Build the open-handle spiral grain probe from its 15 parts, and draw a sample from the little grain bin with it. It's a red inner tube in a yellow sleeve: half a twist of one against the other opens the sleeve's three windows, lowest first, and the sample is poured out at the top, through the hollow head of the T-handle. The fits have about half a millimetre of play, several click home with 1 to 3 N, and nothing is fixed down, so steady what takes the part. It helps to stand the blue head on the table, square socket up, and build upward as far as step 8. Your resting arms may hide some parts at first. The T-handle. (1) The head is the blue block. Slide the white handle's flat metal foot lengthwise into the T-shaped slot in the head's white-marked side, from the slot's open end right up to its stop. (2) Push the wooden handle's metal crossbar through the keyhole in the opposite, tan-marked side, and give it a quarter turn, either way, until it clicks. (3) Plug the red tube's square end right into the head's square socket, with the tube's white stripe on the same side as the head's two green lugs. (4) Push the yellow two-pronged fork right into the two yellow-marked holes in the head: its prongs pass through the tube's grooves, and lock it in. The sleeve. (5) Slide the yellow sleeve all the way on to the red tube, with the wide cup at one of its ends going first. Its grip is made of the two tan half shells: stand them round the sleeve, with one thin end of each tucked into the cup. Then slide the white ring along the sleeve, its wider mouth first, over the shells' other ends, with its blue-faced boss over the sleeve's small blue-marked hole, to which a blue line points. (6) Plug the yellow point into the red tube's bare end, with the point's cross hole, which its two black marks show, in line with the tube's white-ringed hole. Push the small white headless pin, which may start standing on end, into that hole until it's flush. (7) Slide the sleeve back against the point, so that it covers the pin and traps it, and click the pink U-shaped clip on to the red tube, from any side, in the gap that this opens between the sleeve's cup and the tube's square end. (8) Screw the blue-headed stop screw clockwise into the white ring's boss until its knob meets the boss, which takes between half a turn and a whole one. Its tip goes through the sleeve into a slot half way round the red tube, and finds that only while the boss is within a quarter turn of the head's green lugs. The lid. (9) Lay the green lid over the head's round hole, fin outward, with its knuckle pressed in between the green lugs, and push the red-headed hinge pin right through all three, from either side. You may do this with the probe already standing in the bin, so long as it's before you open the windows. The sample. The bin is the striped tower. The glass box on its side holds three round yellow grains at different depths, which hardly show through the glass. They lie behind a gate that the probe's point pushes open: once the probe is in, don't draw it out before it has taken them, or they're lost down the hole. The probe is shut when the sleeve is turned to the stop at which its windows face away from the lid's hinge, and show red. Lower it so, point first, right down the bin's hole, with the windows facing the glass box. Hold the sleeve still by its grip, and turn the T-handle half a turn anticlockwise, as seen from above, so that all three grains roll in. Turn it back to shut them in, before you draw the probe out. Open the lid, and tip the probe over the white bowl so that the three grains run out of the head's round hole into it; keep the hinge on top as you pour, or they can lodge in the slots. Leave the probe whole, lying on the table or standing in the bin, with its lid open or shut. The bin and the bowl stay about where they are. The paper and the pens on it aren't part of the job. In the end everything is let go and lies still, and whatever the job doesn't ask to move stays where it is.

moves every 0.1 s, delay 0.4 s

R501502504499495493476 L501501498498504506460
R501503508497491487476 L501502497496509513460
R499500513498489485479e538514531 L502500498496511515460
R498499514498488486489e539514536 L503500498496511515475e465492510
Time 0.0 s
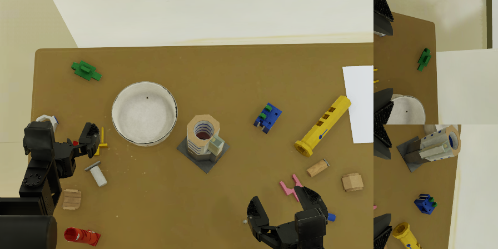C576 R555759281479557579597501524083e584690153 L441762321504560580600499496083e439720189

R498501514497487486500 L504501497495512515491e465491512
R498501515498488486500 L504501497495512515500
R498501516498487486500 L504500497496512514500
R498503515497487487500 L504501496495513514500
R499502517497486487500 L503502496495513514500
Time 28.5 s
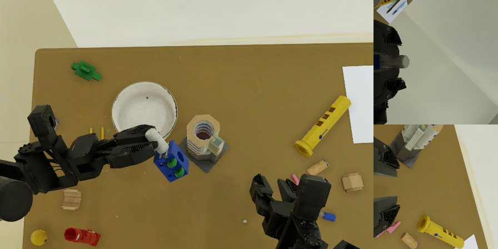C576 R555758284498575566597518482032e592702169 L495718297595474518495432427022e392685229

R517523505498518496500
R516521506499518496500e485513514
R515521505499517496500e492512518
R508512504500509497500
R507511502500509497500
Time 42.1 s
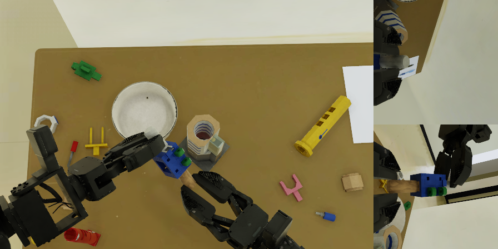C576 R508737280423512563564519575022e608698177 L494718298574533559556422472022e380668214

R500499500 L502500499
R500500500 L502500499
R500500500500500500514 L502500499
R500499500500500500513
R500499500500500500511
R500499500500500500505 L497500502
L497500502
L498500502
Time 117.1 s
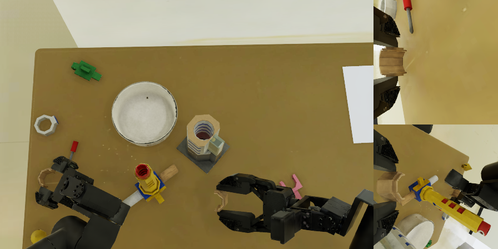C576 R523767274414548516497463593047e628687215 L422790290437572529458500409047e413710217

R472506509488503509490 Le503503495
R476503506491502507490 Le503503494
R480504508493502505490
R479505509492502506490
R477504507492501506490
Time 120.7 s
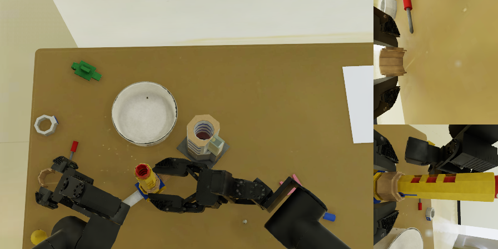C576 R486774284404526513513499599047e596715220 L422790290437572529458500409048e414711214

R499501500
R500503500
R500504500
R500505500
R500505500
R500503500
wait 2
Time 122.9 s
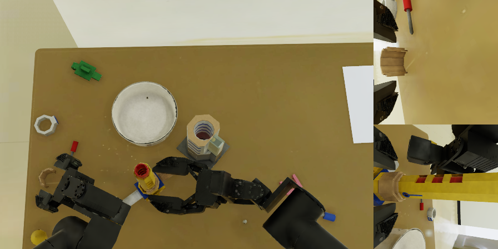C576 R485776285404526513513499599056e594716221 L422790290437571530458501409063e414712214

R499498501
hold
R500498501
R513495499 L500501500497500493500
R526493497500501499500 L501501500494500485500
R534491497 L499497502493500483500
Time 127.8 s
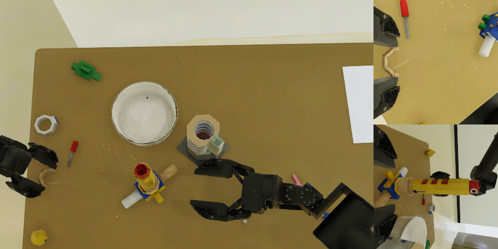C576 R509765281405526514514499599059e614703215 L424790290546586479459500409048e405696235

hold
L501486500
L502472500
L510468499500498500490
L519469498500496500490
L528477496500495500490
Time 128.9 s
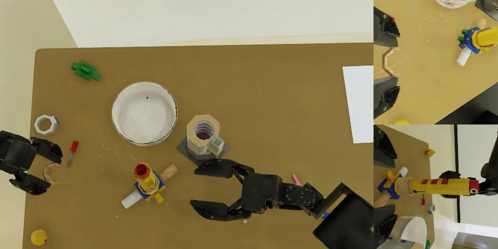C576 R509765281405526514514499599059e614703215 L433775290547587483465500406048e395693222

L537497498500495500490
L537499497500495500490
L537501496500495499490
L537503496500495499490
L535504496500496500490
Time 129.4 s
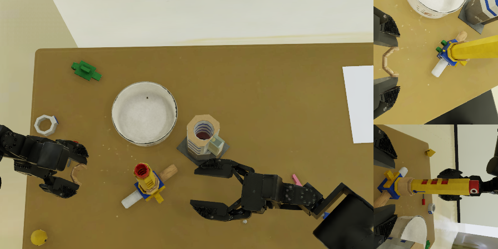C576 R509765281405526514514499599059e614703215 L450771288548587488475500403048e395695217

L530504496500497500490e509508503
L521503498e505504503
L516502498499499500490
L515503499
L514503499500499499490
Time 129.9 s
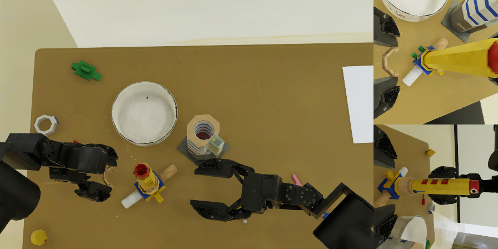C576 R509765281405526514514499599059e614703215 L468772287549587493484501401048e400700216

L511503500
L508503499
L508503498500499500490
L504501499
L505502498
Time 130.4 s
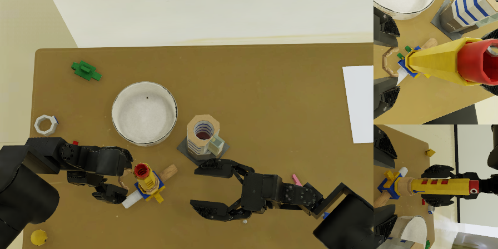C576 R509765281405526514514499599059e614703215 L476773286550586494486501401048e403703217

L506503499
L507504499
L503503499
hold
hold
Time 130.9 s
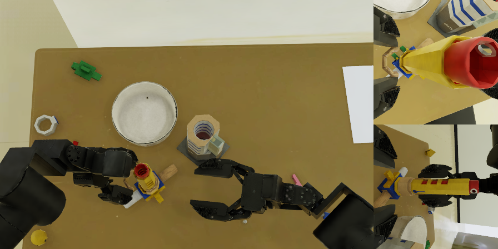C576 R509765281405526514514499599059e614703215 L479774286550586494487501401048e404704217

hold
L504501500500500502490
L508501500
L512499499501501501490
L507499499
L506499499
L506500500
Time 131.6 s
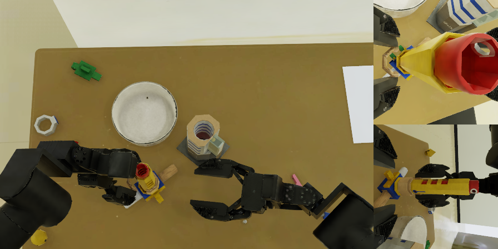C576 R509765281405526514514499599059e614703215 L481775286549587495488501401048e406705218

L507500500
L506500500
L504500500
L502501500
hold
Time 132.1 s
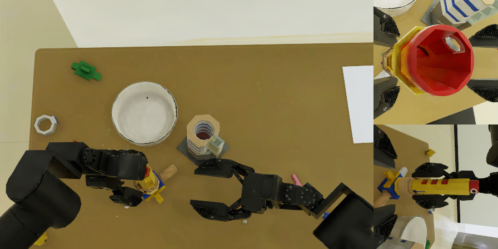C576 R509765281405526514514499599059e614703215 L484775285548587495487501401048e408706219

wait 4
L501501500
hold
L501502500
L501503500
L500503500
L500504500
L500504500
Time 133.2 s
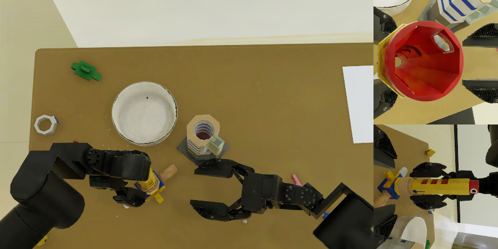C576 R509765281405526514514499599059e614703215 L486776285548587495487501401048e409707219

L500500500
L500500500
hold
hold
hold
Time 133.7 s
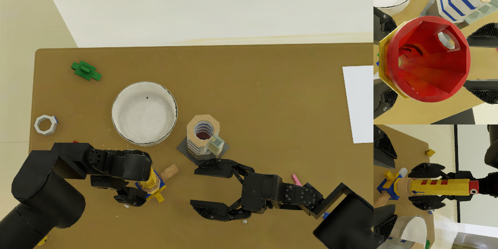C576 R509765281405526514514499599059e614703215 L486777285549587495486502401048e409707219

hold
L500501500500501499490
L500502501499502498490
L500502501
L501500501500499500490
L502499500500497500490
L502499499500497500490
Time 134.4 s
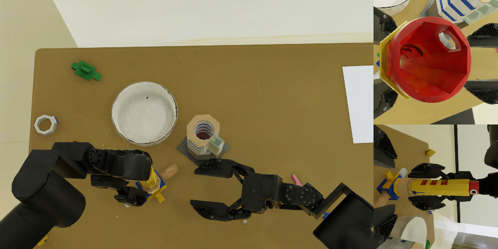C576 R509765281405526514514499599059e614703215 L486777285549587494486502401048e409707219

L501499498500497500490
L501499498
L500500498
L499500499501501499490
L498499499500503500490
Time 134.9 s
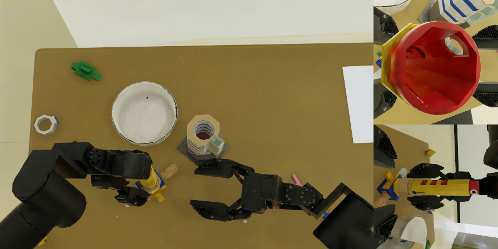C576 R509765281405526514514499599059e614703215 L486777285549587495489501401048e409707219

L497500499500504500490
L498500501
L498500501
L499500502500499500490
L500500502500498500490
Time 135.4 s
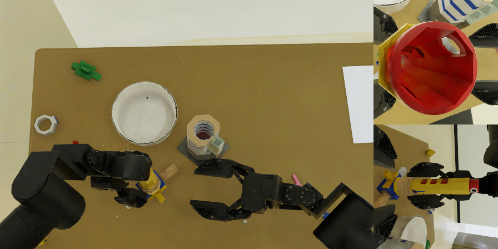C576 R509765281405526514514499599059e614703215 L486777285549587495487501401048e409707218

L500499501
L501499500
hold
hold
hold
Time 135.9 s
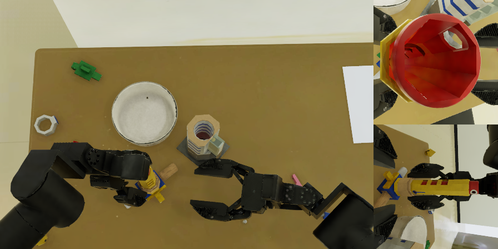C576 R509765281405526514514499599059e614703215 L486777285549587495487501401048e409707219

hold
L501501500
L500503500
L500503500
hold
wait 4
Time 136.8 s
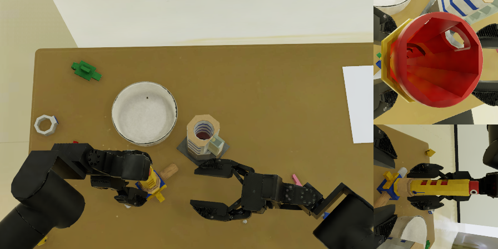C576 R509765281405526514514499599059e614703215 L486778285550587495487502401048e409707219

hold
hold
L500501499
L500500500
L500500500500500500514
L500500500500501500513
L499500500500501500511
L499501500500500500505
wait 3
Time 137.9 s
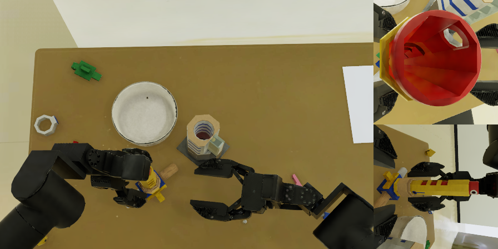C576 R509765281405526514514499599059e614703215 L486778285550587495487502401056e409707219

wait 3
L493488500
L486476500499499500500
L482473503502502500500
L483476504504505500500
L482483505507509500505
L483488507510513500505
L481493507510514501500
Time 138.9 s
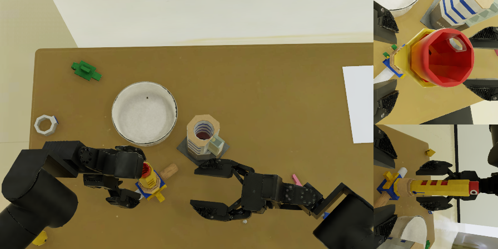C576 R509765281405526514514499599059e614703215 L483772285550587495487501401059e406705218

L481495508511514501500
L480497509511515501500
L479499509511515501500
L479500510511515501500
L479501509511515501500
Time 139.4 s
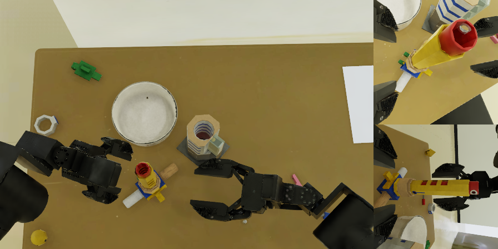C576 R509765281405526514514499599059e614703215 L474765288549587498467516407064e398698217

L479501510511515502500
L479502510511515502500
L479503511511515502500
L478504510511515502500
L479504511511515502500
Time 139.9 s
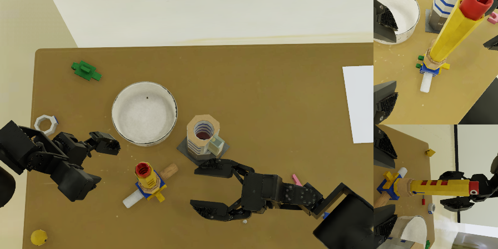C576 R509765281405526514514499599059e614703215 L464765293549587502443534425064e394693219

L479505511510515503500
L480505512511516503500
L480505512511516502500
L480505511510515502500
L480505512511515503500
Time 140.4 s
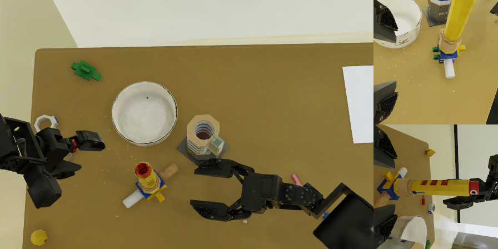C576 R509765281405526514514499599059e614703215 L454767298548587505424545452064e393689224

L480505513511515503500
L480506513511515503500
L480506513511515504500
L480506511511515504500
L480507510510516504500
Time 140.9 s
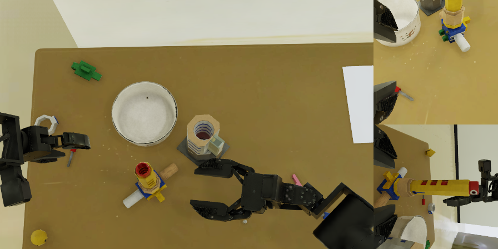C576 R509765281405526514514499599059e614703215 L444770303548587509414549486064e395687232

L479508510510516505500
L482508510511516505500
L481508509511516505500
L482509508510516505500
L483508508510515505500
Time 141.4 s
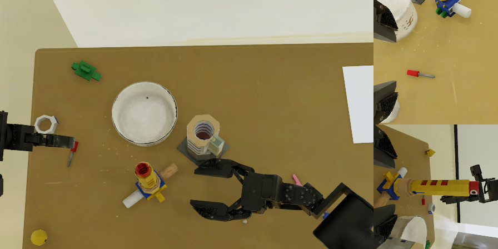C576 R509765281405526514514499599059e614703215 L434774309548587513413545519064e394683235

L483508507510515505500
L482508507510515505500
L483507507510515505500
L485507507510515505500
L491504504506509503500
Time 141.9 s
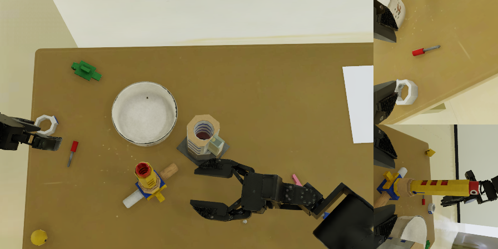C576 R509765281405526514514499599059e614703215 L426778315546587517421532552064e392680234

L492504503505508503500
L491503504507510503500
L491504503506509503500
L492504502505508503500
L494503502505508503500
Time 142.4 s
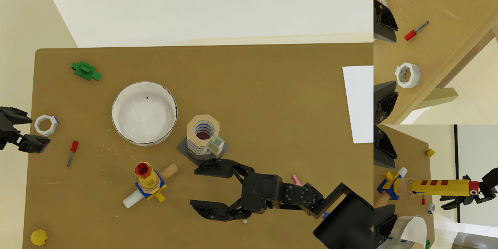C576 R509765281405526514514499599059e614703215 L420780318545587520434517573064e391680233

L495503503505508503500
L496503502503506502500
L497502501503505502500
L497501502504506502500
L497501502502504501500
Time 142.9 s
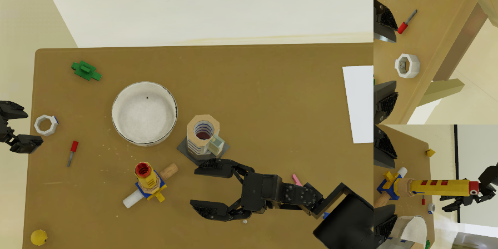C576 R509765281405526514514499599059e614703215 L416781321544587523445506584064e391680232

L498502500
L502500501
hold
hold
L506508504
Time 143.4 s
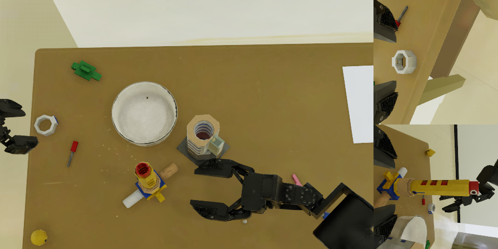C576 R509765281405526514514499599059e614703215 L413782321544587523452501588064e392681233

L509515506
L509514505
L506512503500500501500
L505511503
L506510502
L504509502
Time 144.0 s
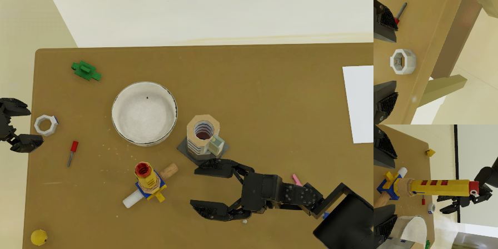C576 R509765281405526514514499599059e614703215 L416786323545586523453501588064e394683235

L502505502
L502505501
L503506502
L504507502
L503505501
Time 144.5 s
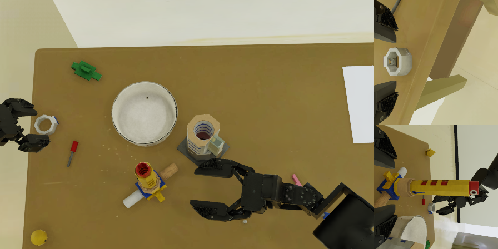C576 R509765281405526514514499599059e614703215 L418790324544587523453500588064e398686238

L501504500
L501504501
L502502501
hold
L501501500500500500460
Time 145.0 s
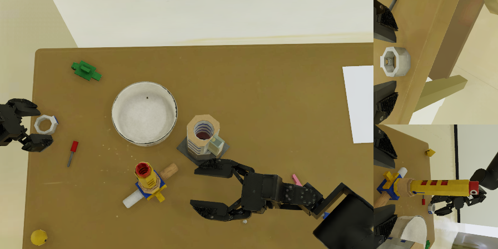C576 R509765281405526514514499599059e614703215 L419792325544587523453500588064e400687239

L499501500500500501460
L500501500500500501460
L500501500500500500460
L500501500500500500460
L500500499500500500460
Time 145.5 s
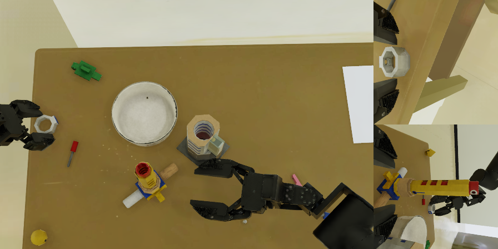C576 R509765281405526514514499599059e614703215 L420793325544587523453500588052e400687239

hold
hold
hold
hold
L500486500
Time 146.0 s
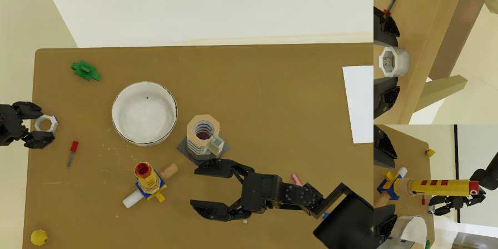C576 R509765281405526514514499599059e614703215 L420793325544587523453500588048e400687239

L501472500
L506460500
L513457497501499500490
L521454492
L526452489501499500490
L530453488
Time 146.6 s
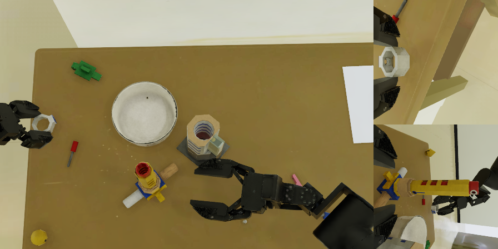C576 R509765281405526514514499599059e614703215 L420786324543587523452501588048e395683236

L531454487501499500490
L533455485
L534456485501499500490
L536458484
L537460484501499499490
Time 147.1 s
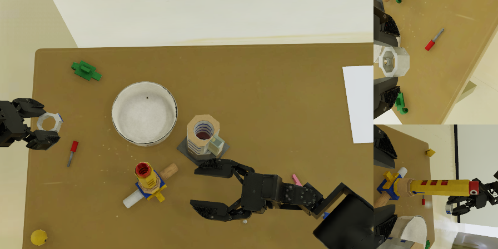C576 R509765281405526514514499599059e614703215 L432764317542587524450501586048e385672228

L538462483
L539462483501499500490
L541464482
L544466481502500499490
L538473484501499499490e510509518
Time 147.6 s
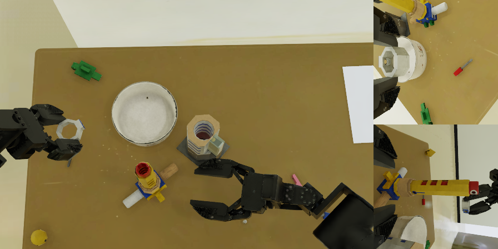C576 R509765281405526514514499599059e614703215 L449744307542587525447501585048e382666226

L533479486e510508519
L531483486501499500490
L519489492
L521493491
L523495490500499500490e505496513
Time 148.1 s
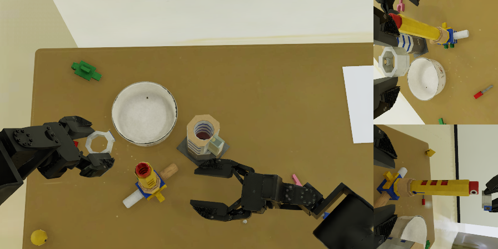C576 R509765281405526514514499599059e614703215 L468729297541587527444500583048e385666232

L526496487e505494513
L518497492500499500490
L514501493
L512504494
L510505495
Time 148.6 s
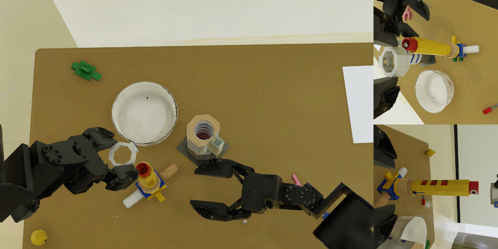C576 R509765281405526514514499599059e614703215 L480725290540587528443500582048e389668239

L509505496
L508504497500499499490
L506502497
L503504498
L502506500
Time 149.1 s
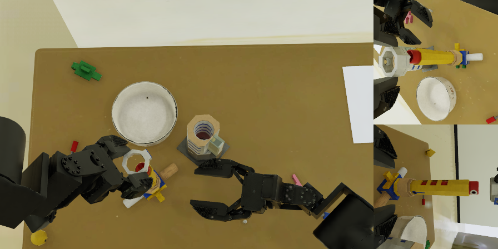C576 R509765281405526514514499599059e614703215 L485726287540587529442499582048e391668242

L502507500
L502503499
L502500499e499496501
L502499500
hold
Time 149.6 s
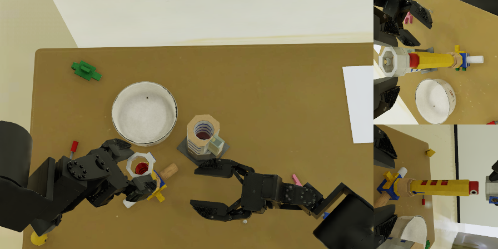C576 R509765281405526514514499599059e614703215 L487728286540587529441500581048e392670242

hold
hold
L501504502
L500508501
L500511500
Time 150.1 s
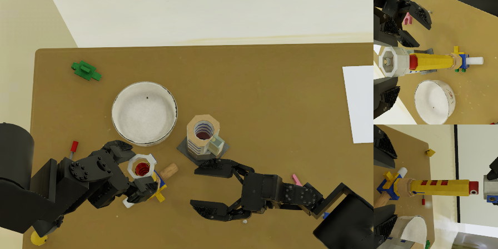C576 R509765281405526514514499599059e614703215 L487729286540587529442500581048e392669242

L500511500500499500490
L500506500
L500506499
L500507500500499499490
L500507499
L500507500
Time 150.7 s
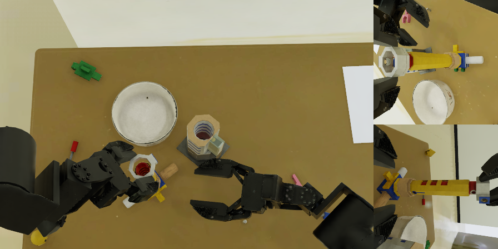C576 R509765281405526514514499599059e614703215 L488732286540587530441500581048e392671241

L501507500
L500506500
L501503500
hold
hold
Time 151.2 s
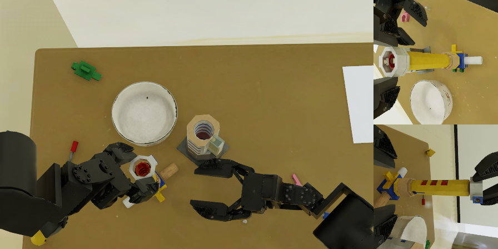C576 R509765281405526514514499599059e614703215 L487736287541586530440500580048e392672240

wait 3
L499501500501499500490
L499502500
L499503499
L500503499
L500504499
L499506498
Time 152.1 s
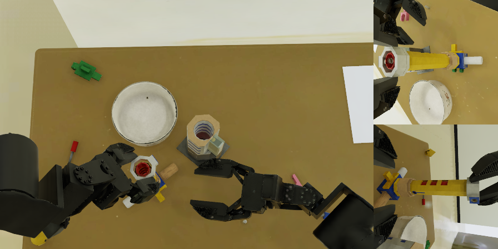C576 R509765281405526514514499599059e614703215 L488737287541586531440500580048e392673239

L500500500
L500500500500500500490
hold
hold
hold
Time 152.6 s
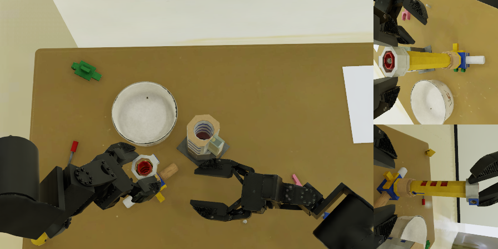C576 R509765281405526514514499599059e614703215 L488737287541585532440499580048e392674239

hold
L499502499498503502490
L499504499495506503490
L500503499496503502490
L499503499
L500503498500496501490
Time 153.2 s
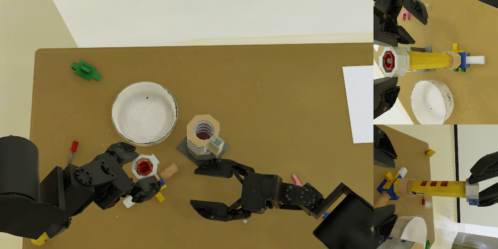C576 R509765281405526514514499599059e614703215 L488737287541586531440499580048e392674239

L500503498500493501490
L500503496499494500490
L499503496499496500490
L499503495499500500490
L499503495499503500490
